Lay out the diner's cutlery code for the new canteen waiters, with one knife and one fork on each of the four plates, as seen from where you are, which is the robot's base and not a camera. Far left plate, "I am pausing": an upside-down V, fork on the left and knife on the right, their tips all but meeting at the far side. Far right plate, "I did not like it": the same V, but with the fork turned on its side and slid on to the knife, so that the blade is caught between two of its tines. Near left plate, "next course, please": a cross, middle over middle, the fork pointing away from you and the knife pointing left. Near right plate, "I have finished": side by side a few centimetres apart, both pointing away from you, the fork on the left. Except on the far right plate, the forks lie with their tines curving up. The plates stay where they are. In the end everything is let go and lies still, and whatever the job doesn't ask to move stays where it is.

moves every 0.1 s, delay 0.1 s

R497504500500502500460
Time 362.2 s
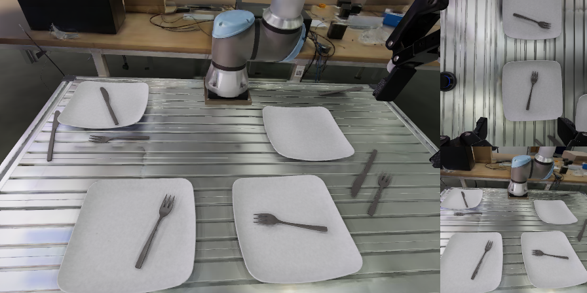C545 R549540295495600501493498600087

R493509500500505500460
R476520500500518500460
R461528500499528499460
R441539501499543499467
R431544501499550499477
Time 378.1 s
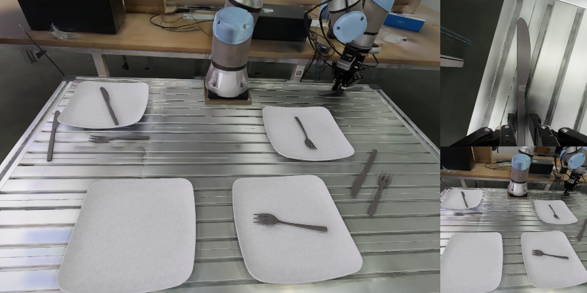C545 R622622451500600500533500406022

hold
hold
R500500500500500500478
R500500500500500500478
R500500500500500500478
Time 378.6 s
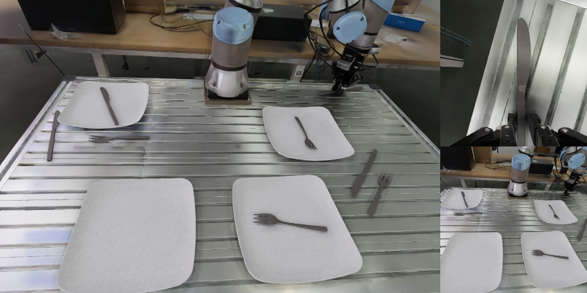C545 R622622451500600500533500406016

R500500500500500500490
R500500500500500500490
R500500500500500500490
R500492500
R500485500
R499472498
R497466495500501500490
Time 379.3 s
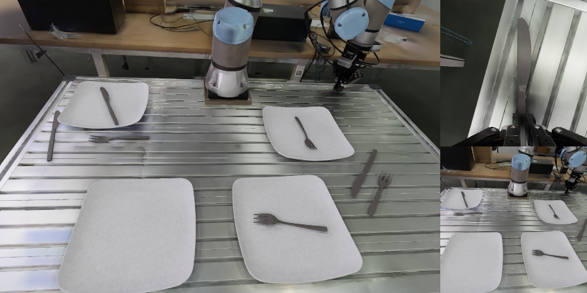C545 R622618451500600500533500406010

R485468481500502500490
R474475469500504500490
R459487453500506500490
R452494445500507500490
R446500438500507500490
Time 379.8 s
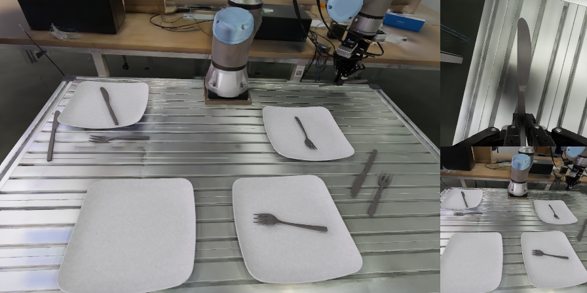C545 R611608438500600500528500404010

R446500438500507500490
R445500438500507500490
R445499438500507500490
R445500438500507500490
R446501438500507500490
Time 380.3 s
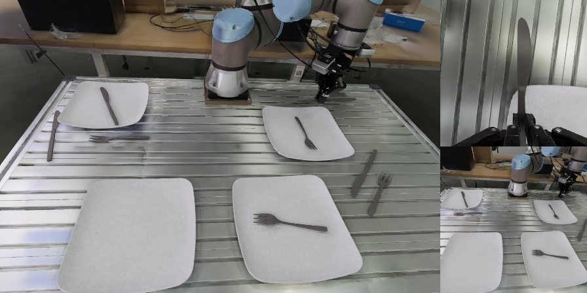C545 R586608409500600500517500401010

R452506446500506501490
R458511453500505501490
R473516470500503500490
R483518482
R495517495
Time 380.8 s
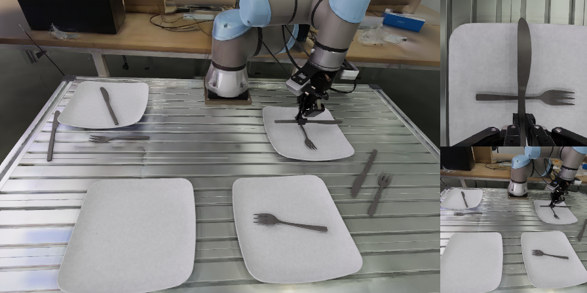C545 R568612388499600500509500400010

R497516498
R499512501
R499510501
R500505500
R500503500
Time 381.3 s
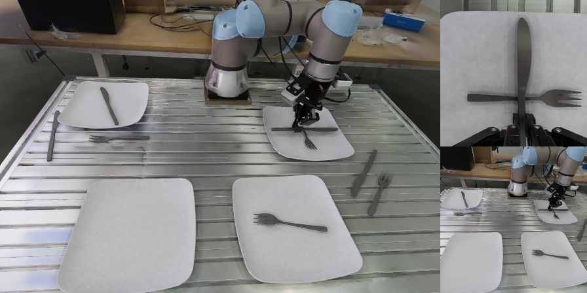C545 R567618387499600500509500400010

hold
hold
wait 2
R500500500500501500514
R500500500500501500512
R500500500500500500512
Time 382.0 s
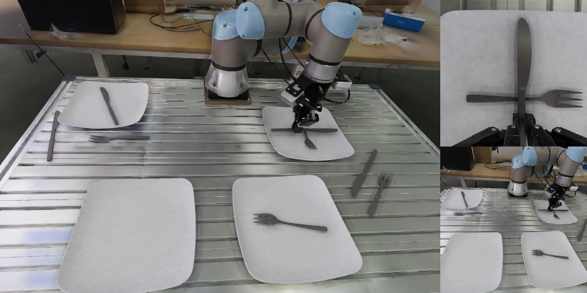C545 R567618387499600500508500400014

R500500500500500500505
hold
hold
hold
R500494500
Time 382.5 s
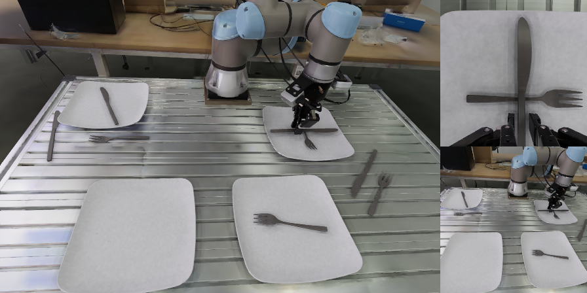C545 R567618387499600500508500400022

R500488500
R498478498500499500500
R497473496
R484476486500492500500
R473483478500487500500
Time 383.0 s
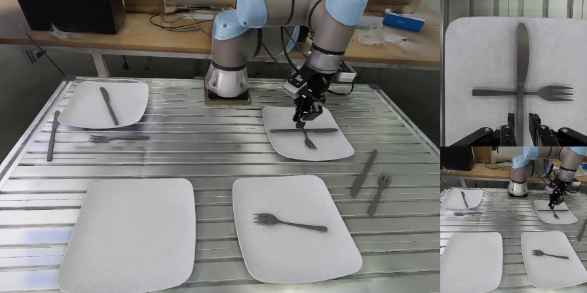C545 R566611386499600500510500400022

R453493468500479500500
R443496464500475500500
R431500466500471500500
R428500470500470500500
R425500477500470500500
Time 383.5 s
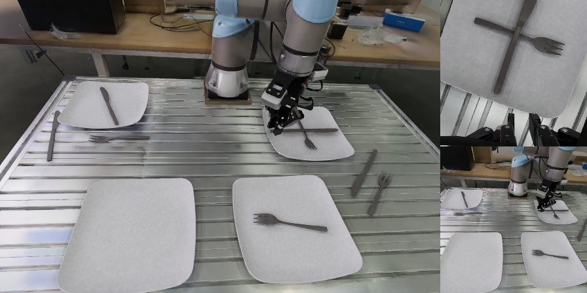C545 R542608372499600500545501411022

R424499481500470500500
R422499487500471500500
R421499491500471499500
R420500497500471499500
R421499501500470500500
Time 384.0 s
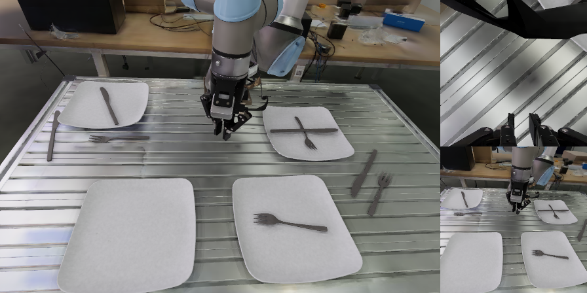C545 R507608365500600500581500442022

R421500508500470500500
R422499512500470500500
R423500519500471500500
R424499523500471500500
R427500530500470500500
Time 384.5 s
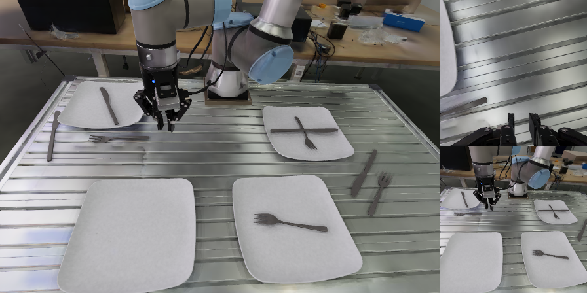C545 R471607370500600500599500487022

R428499534500470500500
R433500540500470500500
R434499543500471500500
R446502541500475500500
R456504537500479500500
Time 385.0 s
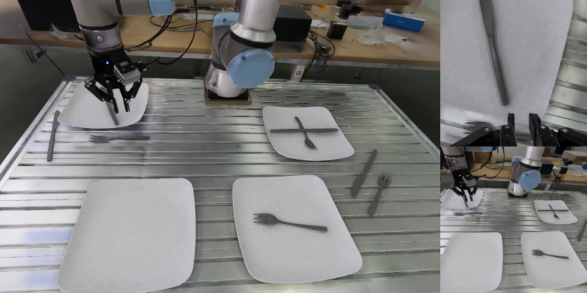C545 R439607387500600500594500534022

R475506524500487500500
R485505515500493500500
R495503505
R498501503
hold
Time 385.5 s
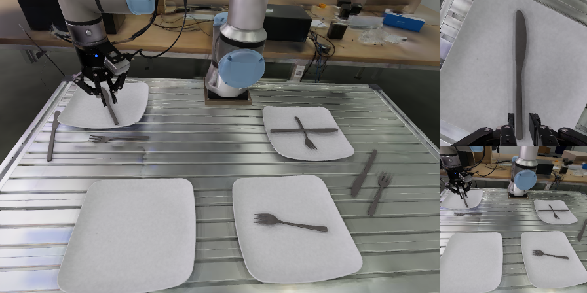C545 R430610395500600500587500549022

hold
R497503504
R495507508
R492514513
R491518516
R492520514
R495519510
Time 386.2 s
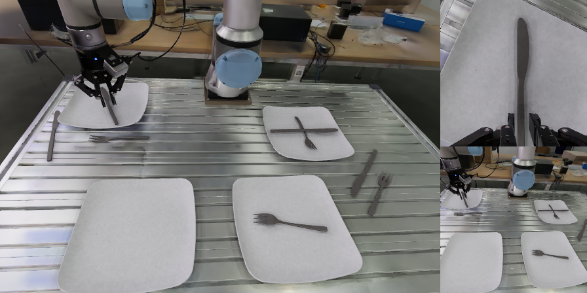C545 R427614400500600500587500549022

R499515504
R500512502
R501507500
R501504500
hold
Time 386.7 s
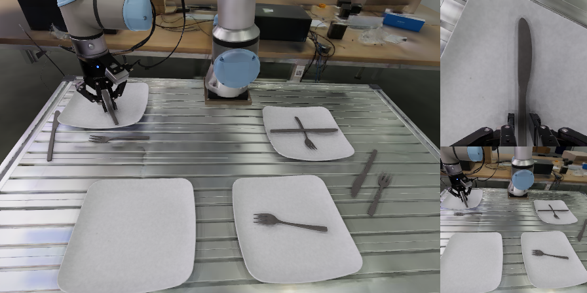C545 R426620402500600500587500549022

hold
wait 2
R500501500500500500478
R500501501500500500478
R500501501500500500478
R500500500500500500490
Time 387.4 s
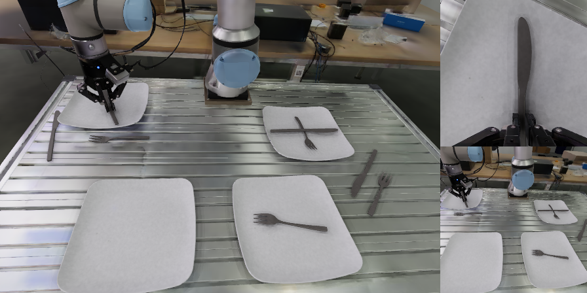C545 R426620402500600500587500549010

R500500500500500500490
R500500500500500500490
R500493500
R500486500
R498475501500498501490
R498469501500497501490
R496471503500485501490
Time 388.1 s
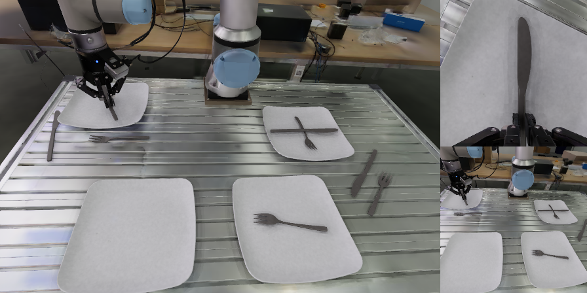C545 R426615402500600500587500550010

R496477504500475500490
R494488507500459500490
R493494508500451500490
R492498509500444500490
R493499509500443500490
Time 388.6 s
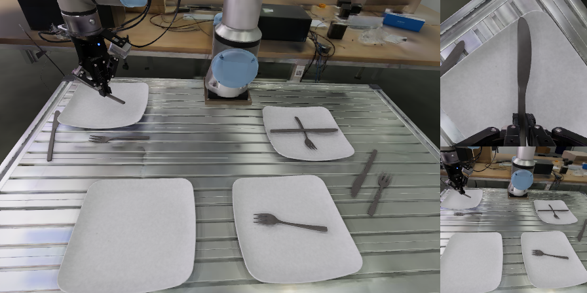C545 R424608404500600500548500588010

R493499510500443500490
R493500510500443500490
R492499510500443500490
R492499509500443500490
R492499510500443500490
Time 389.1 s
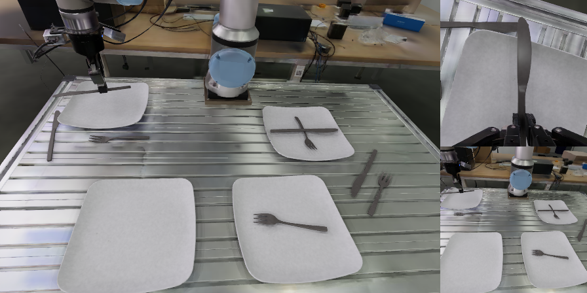C545 R421608408501600500458500591010

R493499510500443500490
R493500510500443500490
R492502509500444501490
R493508508500452501490
R495513507500460500490
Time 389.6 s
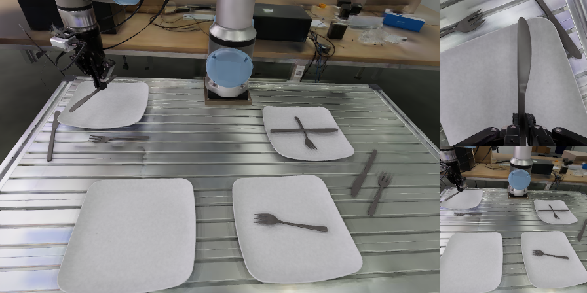C545 R418608413500600501403500523010

R498517504500476499490
R498518502500487500490
R499517501500496500490
R499516500
R500512500
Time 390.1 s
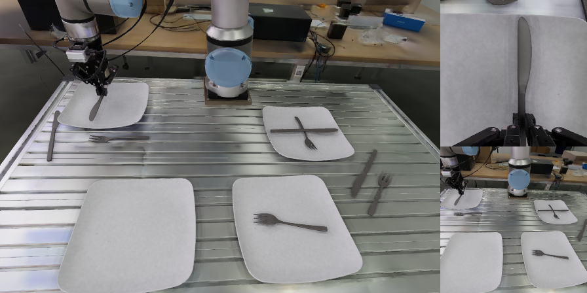C545 R417616414500600501400500492010

R500509500
R500505500
R499503500
hold
hold
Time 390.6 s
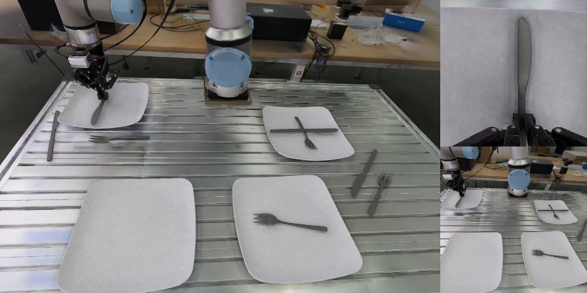C545 R417619414500600501400501492010

hold
hold
R500500500500500500514
R500500500500500500512
R500500500500500500512
hold
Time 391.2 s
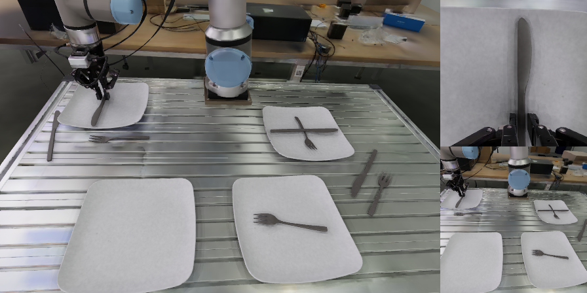C545 R417619414500600501400500492020

hold
hold
R500493500
R500487500
R501477498500502501500
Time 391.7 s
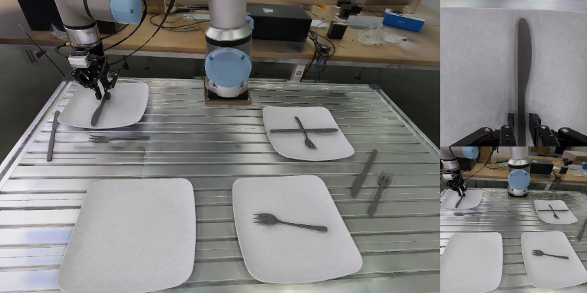C545 R418618414501600501400501492022

R502472497500503501500
R510474488500513501500
R517480479500522500500
R531491464499538500500
R539496456499546500500
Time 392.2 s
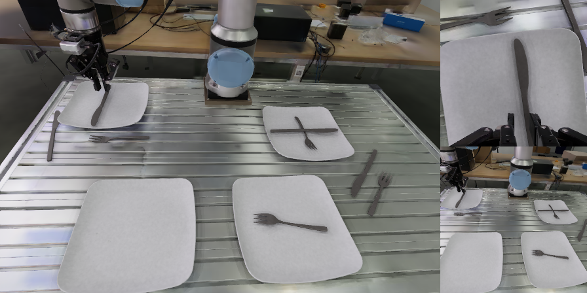C545 R422608409500600501401500512022

R545500450499554500500
R545499449500554500500
R546500449500555500500
R545500450500553500500
R530500468500535500500
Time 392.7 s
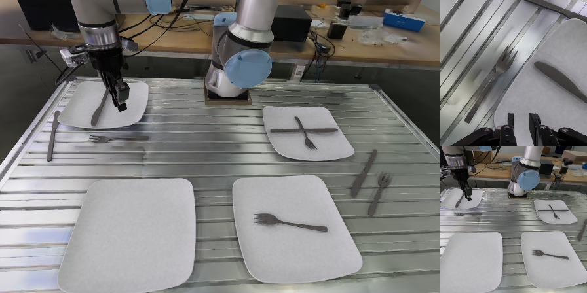C545 R442607387500600500443500582022

R524504474500527500500
R522508476500526500500
R520510478500524500500
R512509488500513500500
R504505496500503500500
